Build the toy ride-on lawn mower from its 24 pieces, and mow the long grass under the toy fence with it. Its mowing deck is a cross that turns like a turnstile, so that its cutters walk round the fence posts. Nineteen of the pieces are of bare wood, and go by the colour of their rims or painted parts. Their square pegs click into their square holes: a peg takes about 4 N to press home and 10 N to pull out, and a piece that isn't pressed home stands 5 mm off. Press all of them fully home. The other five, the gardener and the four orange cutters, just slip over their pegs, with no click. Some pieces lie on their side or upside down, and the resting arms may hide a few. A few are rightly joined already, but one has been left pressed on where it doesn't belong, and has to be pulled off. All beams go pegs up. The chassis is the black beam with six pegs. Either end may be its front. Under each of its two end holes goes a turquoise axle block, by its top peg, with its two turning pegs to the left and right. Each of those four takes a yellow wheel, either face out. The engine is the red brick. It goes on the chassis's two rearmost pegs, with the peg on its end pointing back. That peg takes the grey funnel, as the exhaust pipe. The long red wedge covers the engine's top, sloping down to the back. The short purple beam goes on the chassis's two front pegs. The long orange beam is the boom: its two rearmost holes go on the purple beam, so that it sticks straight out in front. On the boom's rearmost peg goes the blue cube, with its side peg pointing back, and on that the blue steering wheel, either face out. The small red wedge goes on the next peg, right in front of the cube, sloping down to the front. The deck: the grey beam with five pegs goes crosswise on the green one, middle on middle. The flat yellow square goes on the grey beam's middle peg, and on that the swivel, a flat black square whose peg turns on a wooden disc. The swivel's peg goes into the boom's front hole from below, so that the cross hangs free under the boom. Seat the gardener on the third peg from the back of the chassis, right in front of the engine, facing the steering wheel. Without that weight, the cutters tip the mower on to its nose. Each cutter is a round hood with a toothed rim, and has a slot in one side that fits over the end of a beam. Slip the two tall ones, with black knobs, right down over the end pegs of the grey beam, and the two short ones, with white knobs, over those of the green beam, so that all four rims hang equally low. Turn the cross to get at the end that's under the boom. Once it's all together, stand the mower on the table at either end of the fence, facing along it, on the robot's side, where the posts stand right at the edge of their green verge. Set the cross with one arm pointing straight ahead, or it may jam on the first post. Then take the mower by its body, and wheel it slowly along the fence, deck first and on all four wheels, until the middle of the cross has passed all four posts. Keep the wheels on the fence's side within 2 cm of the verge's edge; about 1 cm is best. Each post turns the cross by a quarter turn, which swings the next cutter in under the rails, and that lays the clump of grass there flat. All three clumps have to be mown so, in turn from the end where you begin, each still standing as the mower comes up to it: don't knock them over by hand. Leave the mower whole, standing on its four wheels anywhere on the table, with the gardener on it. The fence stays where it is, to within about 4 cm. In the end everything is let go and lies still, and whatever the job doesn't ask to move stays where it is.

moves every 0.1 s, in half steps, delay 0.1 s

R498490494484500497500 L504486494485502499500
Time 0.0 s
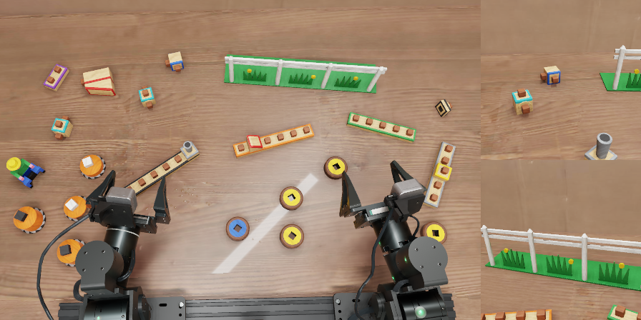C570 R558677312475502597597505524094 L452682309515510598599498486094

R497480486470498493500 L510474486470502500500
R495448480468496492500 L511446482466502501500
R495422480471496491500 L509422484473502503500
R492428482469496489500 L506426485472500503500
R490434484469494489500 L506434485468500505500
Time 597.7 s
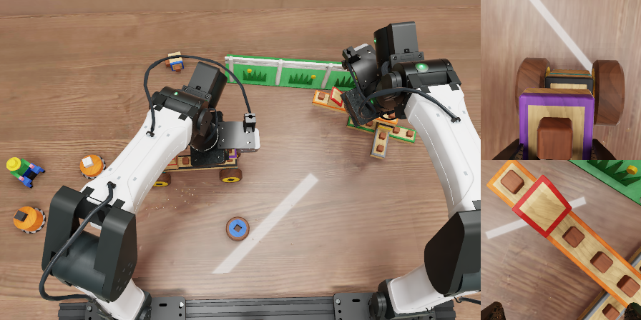C570 R560685348494593535590489543058 L490701327527596507506506400031

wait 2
L499508498496498499490
L501512497
L501514497494498502490
L501518497492498501490
L501524497490498501490
L501524497490498501490
L501524497492498501490
L501520497492498501490
L501518497492498501490
L501518497492498501490
L501518497492498501490
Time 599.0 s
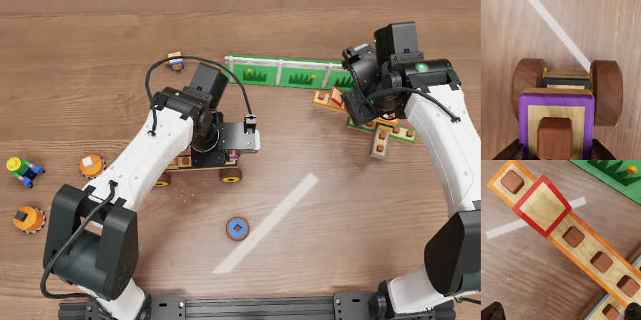C570 R560685348494593535590489543058 L490702327527596506505505400031

L501514497494498500490
L502506499
hold
hold
hold
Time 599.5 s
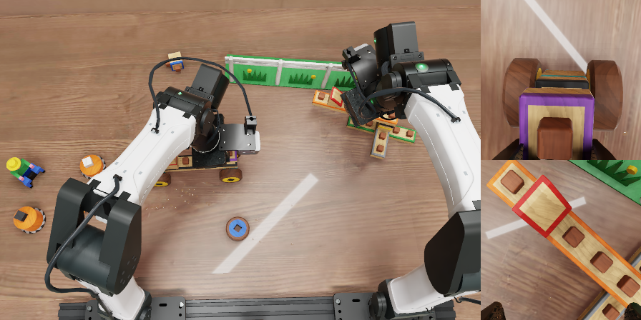C570 R560685348494593535590489543058 L490704326526596504506502400031

hold
hold
L501504502500500500490
L501508502498500501490
L499512498497500503490
L497512499497500503490
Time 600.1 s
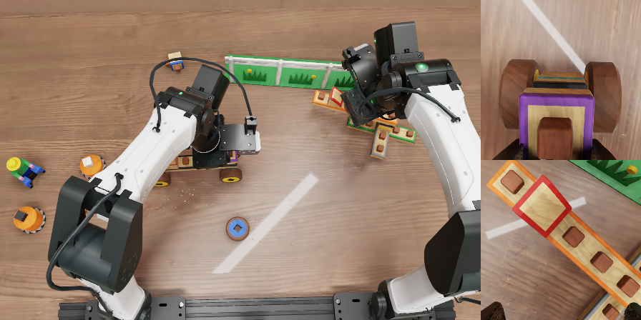C570 R560685348494593535590489543058 L490705326526597502506501400031

L498510501497500503490
L498512501
L498516501497502503490
L497516499495502504490
L497518499499502503490
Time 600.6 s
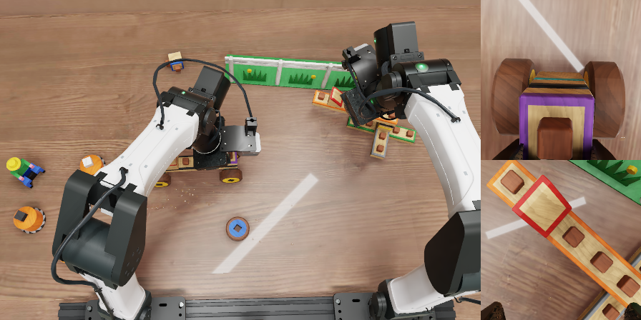C570 R560685348494593535590489543058 L490707326526597500506499400031

L496524499
L485542486494500508490
L475560475489500517490
L463578466482500523490
L454592457476500529490
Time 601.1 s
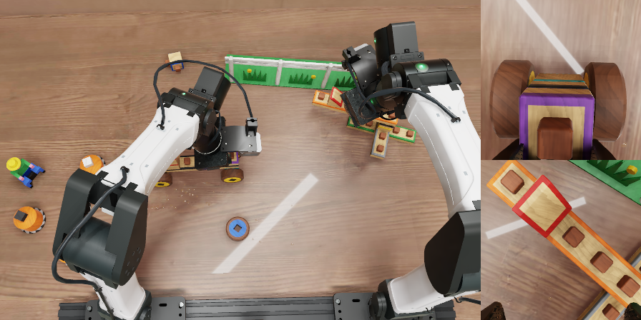C570 R560685348494593535590489543058 L491709326527596500506499400031

L455586456477500527490
L456584458477500527490
L468562469486500520490
L479540482492500513490
L485524488496500508490
L495508498501502502490
L492508496
L492510496
L492510496
L492510496
L492510496
L492510496
L492510496
L492510496
L497504499
L502498499503502503490
L502500499503502503528
L502500499503502503528
L500500500503502503522
hold
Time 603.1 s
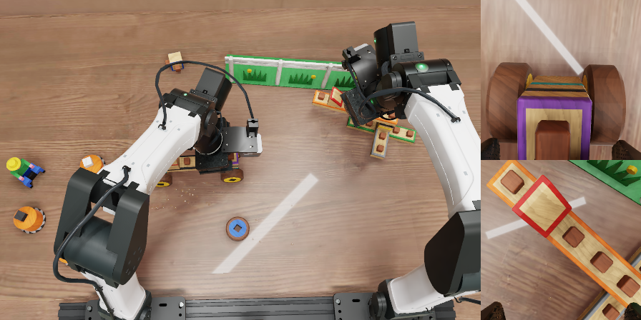C570 R560685348494593535590489543058 L491709326527596500506499400057

hold
hold
hold
hold
L494480508504498499500
L490460514508498497500
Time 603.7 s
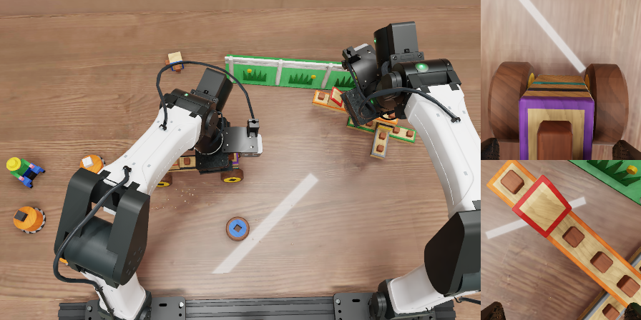C570 R560685348494593535590489543058 L491709326525597501505500400057

L486442513508498497500
L484422516509498497500
L486402515508492497509
L482396510502484499509
L470402519500470500500
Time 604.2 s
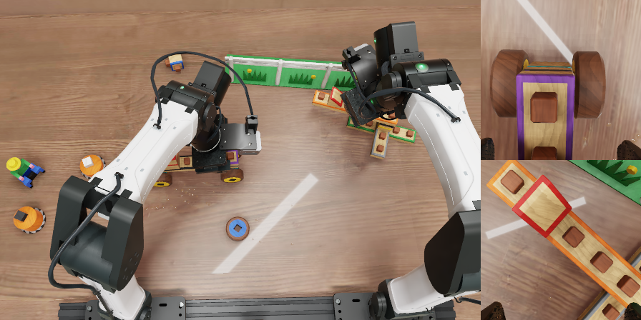C570 R560685348494593535590489543058 L489699324523597497507496400066

L457412529501456502500
L441434537503448501500
L432452536503444501500
L422466531501444502500
L421468529501444504500
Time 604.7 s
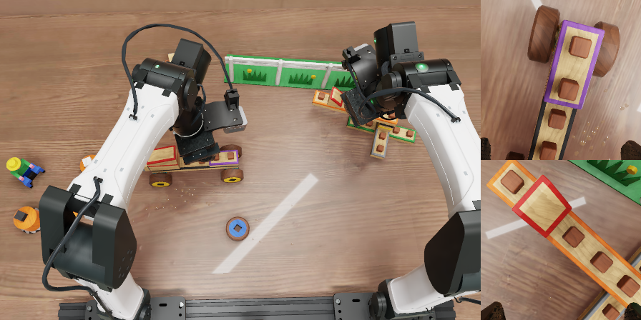C570 R560685348494593535590489543058 L479691328521598499535492407066

L419468528501444504500
L418468526503444503500
L417468524503444503500
L417470522501444504500
L416470520501444504500
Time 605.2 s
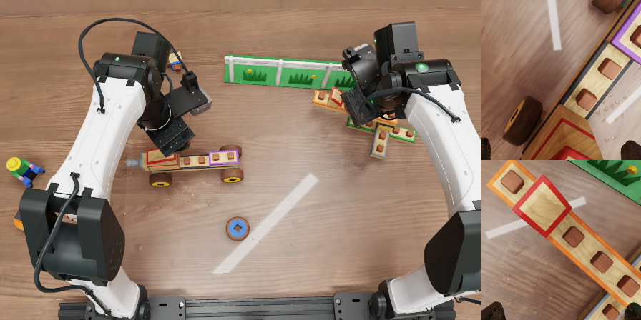C570 R560685348494593535590489543058 L464690331517599502565490425066

L414472521503444503500
L415476516501444502500
L414476514501444502500
L413478513499446504500
L413480511499446504500
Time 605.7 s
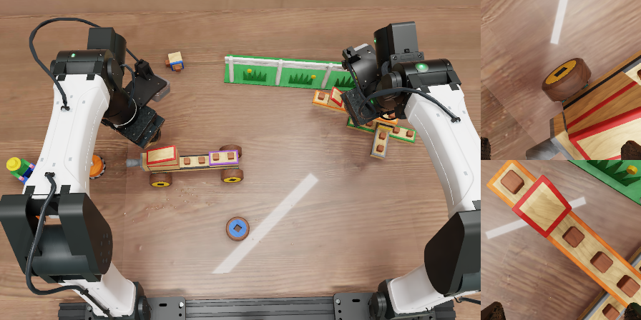C570 R560685348494593535590489543058 L448689333514599506587490451066

L412486509497444503500
L410490507497444503500
L409494506495444504500
L410496501494444502500
L409494499494444502500
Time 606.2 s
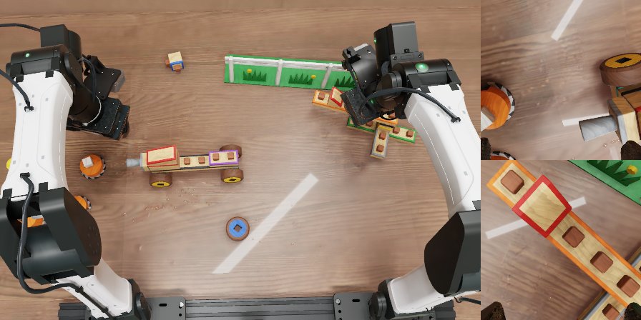C570 R560685348494593535590489543058 L432688334510599507598491484066

L408494497494444502500
L410494495495444504500
L409496493495444504500
L408496489493444504500
L405494488495444504500
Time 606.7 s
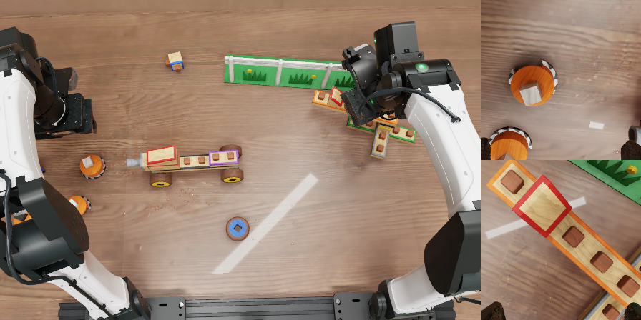C570 R560685348494593535590489543058 L415687332507600507598492519066

L406496485495444504500
L405494482495444504500
L406496479494444502500
L406496477494444502500
L407498475493444504500
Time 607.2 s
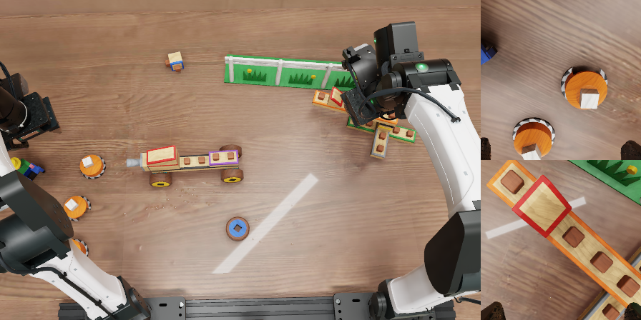C570 R560685348494593535590489543058 L398687329504600505586494551066

L408500472493444504500
L410506471493444504500
L416510471495448504500
L437510477495460504500
L456518483495468504500
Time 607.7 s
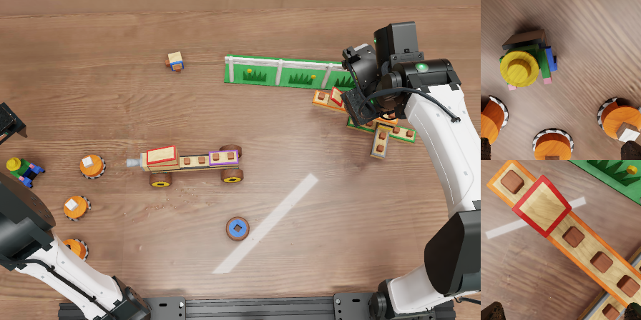C570 R560685348494593535590489543058 L384689324502600502566497575066

L468524488497474503500
L473530488494476502500
L476536481494478500500
L481532481493482498500
L485530482493488498500
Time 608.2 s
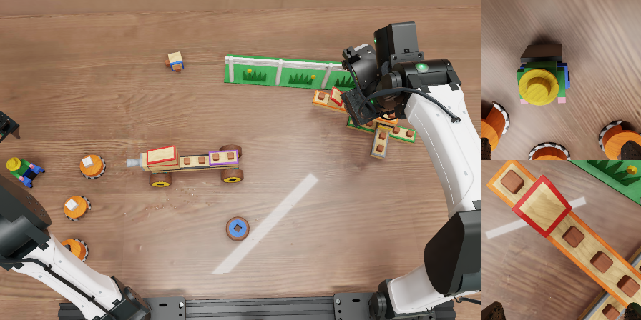C570 R560685348494593535590489543058 L381692324500600502557498582066

L486528484493490498500
L488532483493492498500
L488532483493492498500
L490534482493494498500
L488528483493494498500
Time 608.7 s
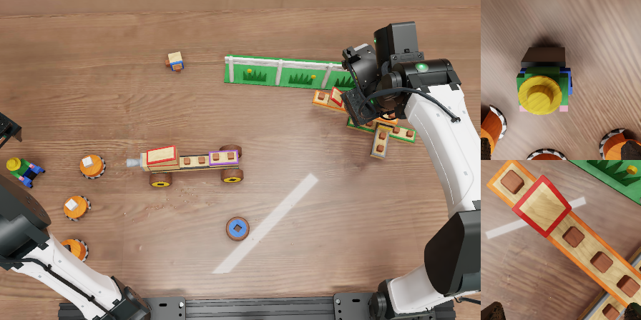C570 R560685348494593535590489543058 L381695324500600502555498583066

L490522482493494498500
L489516485494494500500
L489516485496494499500
L489516485496494499500
L490514484496496499500
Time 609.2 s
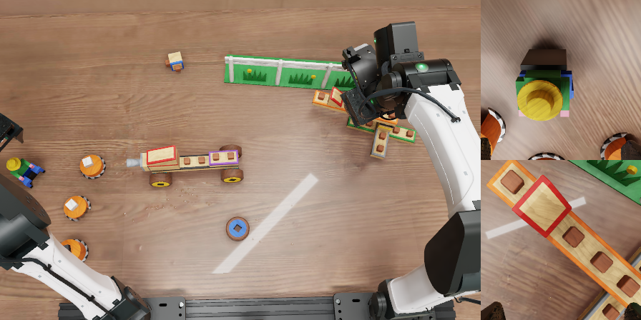C570 R560685348494593535590489543058 L381697323500600502554499584066

L489510487496496499500
L493508492
L497506497
hold
hold
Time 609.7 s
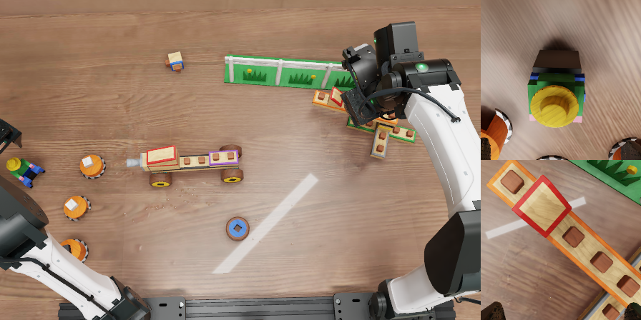C570 R560685348494593535590489543058 L379698322500600500553500585066

hold
L504474494509508508500
L509450490518516517500
L518418483526526527500
L520384485533532535500
L522376484534534537500
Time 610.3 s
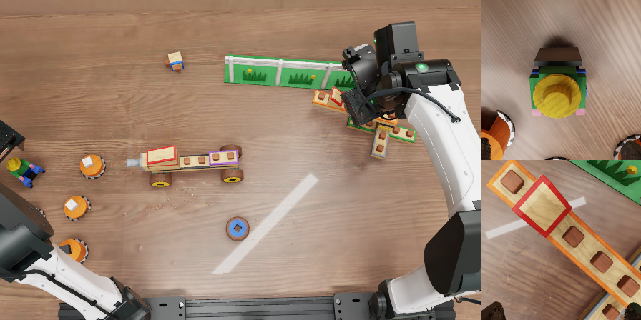C570 R560685348494593535590489543058 L381693320491599510559497581066

L523388482529534537500
L523406482524532534500
L524414483520532533500
L518438490513524525500
L513460495508516516500
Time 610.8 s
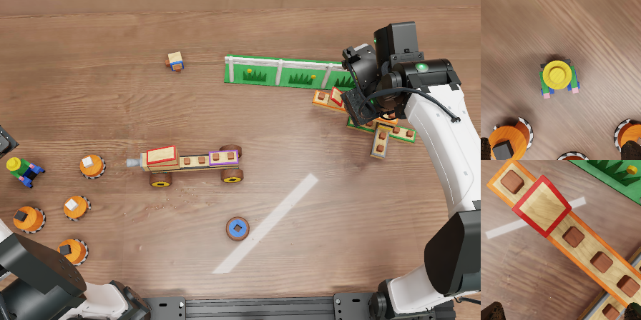C570 R560685348494593535590489543058 L384675316474592528572498570066

L508480499503512509500
L508486499502508506500
L507480502504508505500
L508480504504508505500
L507480502506506504500
